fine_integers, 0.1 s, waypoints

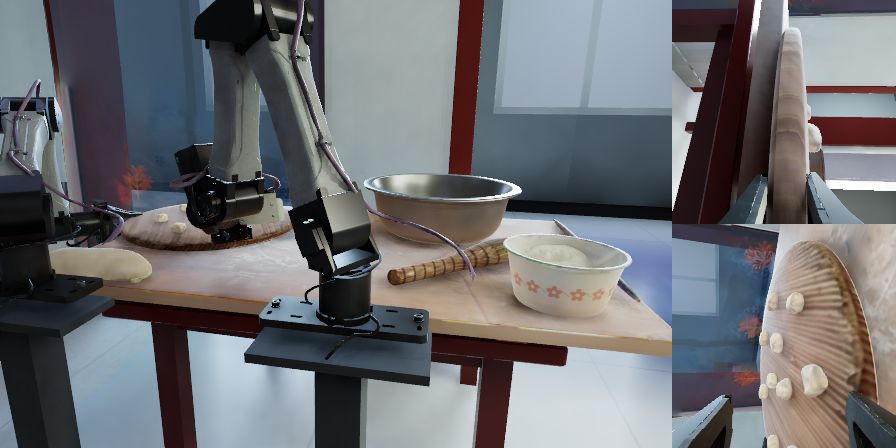R 305 40 81, 96 13 -25, -22 -21 -95, 55. L 465 386 8, 78 -63 -5, 4 -3 100, 17. Camera -507 -332 294, 94 21 -26, 22 -98 0
30521,4032,8112,-16000,11642,-10998,5472,46495,38621,835,14976,7183,6828,1722

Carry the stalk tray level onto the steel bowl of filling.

30264,5363,9071,-13478,12187,-10920,5580,46634,38539,5057,15016,7232,6609,0
